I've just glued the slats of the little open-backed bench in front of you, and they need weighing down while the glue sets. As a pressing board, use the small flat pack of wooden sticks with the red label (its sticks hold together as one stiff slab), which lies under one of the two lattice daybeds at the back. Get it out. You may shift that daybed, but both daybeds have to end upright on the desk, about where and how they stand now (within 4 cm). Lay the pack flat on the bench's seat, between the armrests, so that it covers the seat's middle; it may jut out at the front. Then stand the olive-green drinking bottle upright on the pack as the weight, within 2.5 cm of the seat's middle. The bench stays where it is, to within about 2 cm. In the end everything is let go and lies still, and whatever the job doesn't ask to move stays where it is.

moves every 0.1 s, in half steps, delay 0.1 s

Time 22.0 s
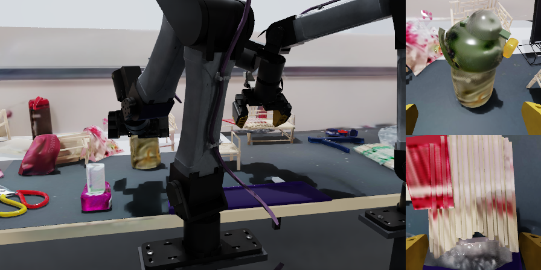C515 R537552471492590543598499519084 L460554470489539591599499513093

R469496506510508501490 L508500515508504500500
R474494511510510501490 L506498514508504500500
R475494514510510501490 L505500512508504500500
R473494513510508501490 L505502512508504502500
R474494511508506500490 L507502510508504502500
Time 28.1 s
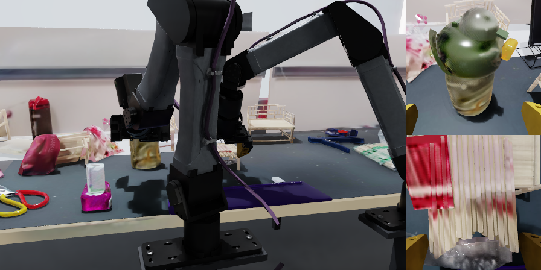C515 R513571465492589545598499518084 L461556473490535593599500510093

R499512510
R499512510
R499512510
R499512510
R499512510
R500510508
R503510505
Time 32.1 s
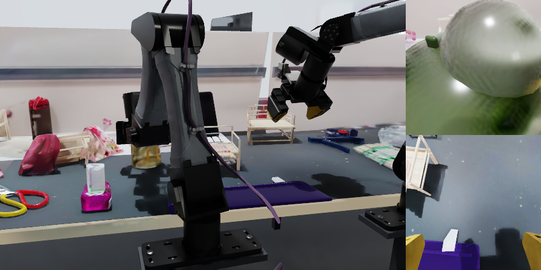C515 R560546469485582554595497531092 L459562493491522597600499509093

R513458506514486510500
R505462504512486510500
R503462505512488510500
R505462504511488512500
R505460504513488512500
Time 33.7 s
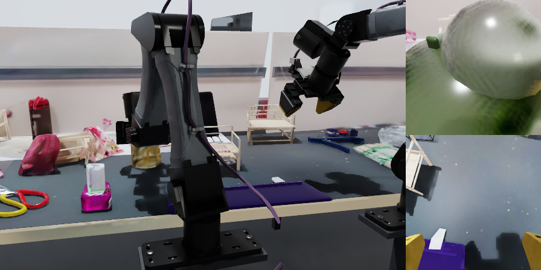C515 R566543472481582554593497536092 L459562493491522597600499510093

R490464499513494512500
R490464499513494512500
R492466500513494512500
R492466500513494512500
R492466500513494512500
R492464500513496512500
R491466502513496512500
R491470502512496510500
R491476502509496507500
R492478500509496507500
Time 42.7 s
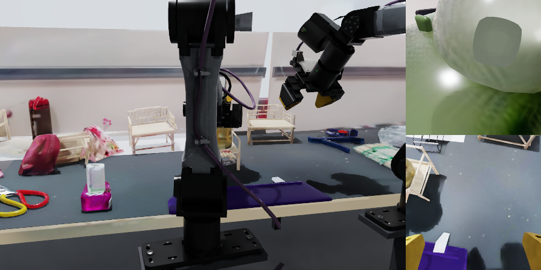C515 R566539472477578558592499538092 L511548487518525595598499482092

L486470440
L485464435
L483468435497502503500
L483476437489502503500
L487486444484504504500
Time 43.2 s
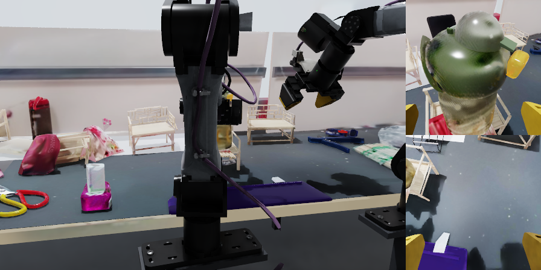C515 R566539472477578558592499538092 L508541473516522596599499484092

L493498450480506505500
L497506458477506506500
L499500466479506507500
L499486475486506506500
L499474483493506504500
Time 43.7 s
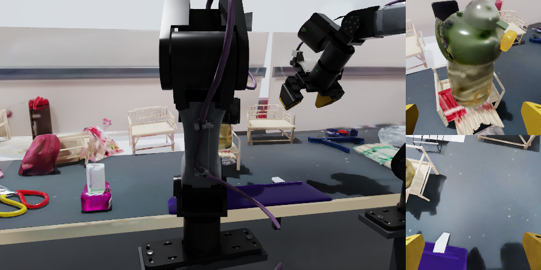C515 R566539472477578558592499538092 L507543465515534593599498485092

L498466487496506505500
L499462487499508504500
L501458490501508504500
L501456490503508505500
L503458497505508505500
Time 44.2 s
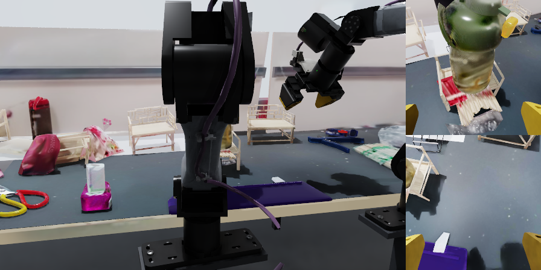C515 R566539472477578558592499538092 L506543461514540590599497485092

L504460501505508504500
L503462505507508504500
L502460507510508503500
L504458507510508503500
L504456509512506503500
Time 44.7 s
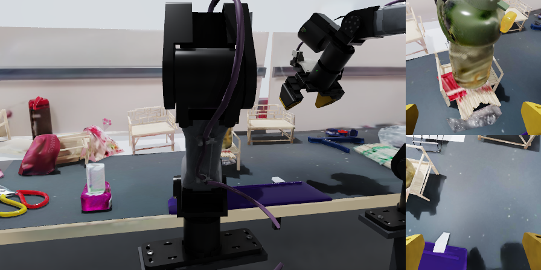C515 R566539472477578558592499538092 L506543459515543589599497485092

L504456509512506503500
L504456509512506503500
L504456509512506503500
L504456509512506503500
L504456509512506503500
L504456509512506503500
L504460507512506503500
L503474505508506502500
L501488502
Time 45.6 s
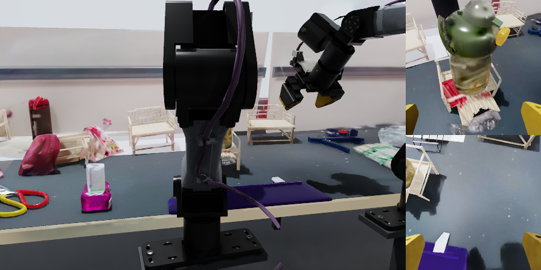C515 R566539472477578558592499538092 L506539460516540590599499483092

L501494502
L501494502
L499494502
L499494502
L499494502
L499494502
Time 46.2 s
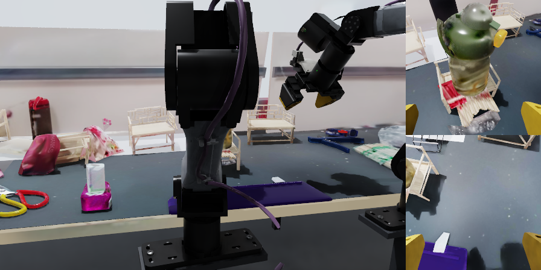C515 R566539472477578558592499538092 L506539460517539590598499482092

L499494502
L499494502
L499494502
hold
hold
hold
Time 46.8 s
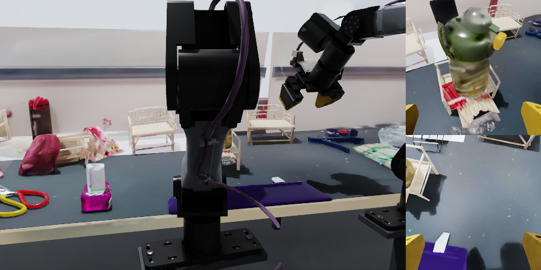C515 R566539472477578558592499538092 L506538460517538591598499482092

hold
hold
hold
hold
hold
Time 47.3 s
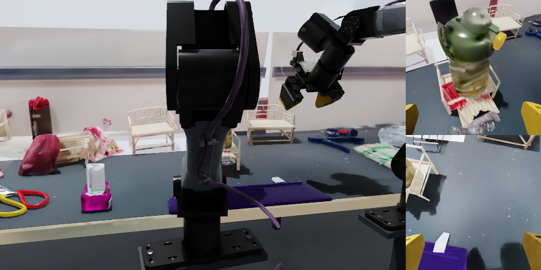C515 R566539472477578558592499538092 L506538460517538591598499482092

hold
hold
hold
hold
hold
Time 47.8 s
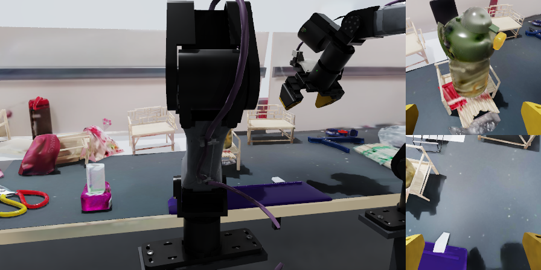C515 R566539472477578558592499538092 L506538460517538591598499482092

done
